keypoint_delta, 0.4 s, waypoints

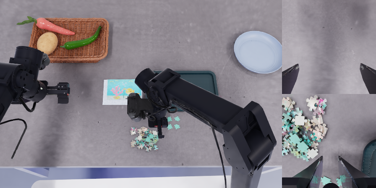R 60 814 269, -7 99 -11, -4 10 99, 22. L -275 709 308, 0 97 24, 100 0 2, 87. Camera 848, 1 91 41, 100 -1 0

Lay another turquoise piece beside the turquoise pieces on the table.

R501495461488499499487499489 L500500500505500500496500500
